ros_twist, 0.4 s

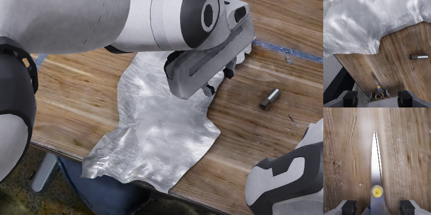R 394 -185 45, 1 0 -100, 99 -11 1, 50. L 484 28 215, -18 -39 -90, 91 -42 0, 45. Camera 51 -12 889, 44 16 -88, 34 -94 0

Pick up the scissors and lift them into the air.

right_twist: {linear: {x: -0.001, y: 0.000, z: -0.027}, angular: {x: 0.00, y: 0.00, z: 0.00}}
right_gripper: {position: 0.050}
left_twist: {linear: {x: -0.003, y: 0.002, z: 0.002}, angular: {x: 0.00, y: 0.00, z: 0.00}}
left_gripper: {position: 0.045}
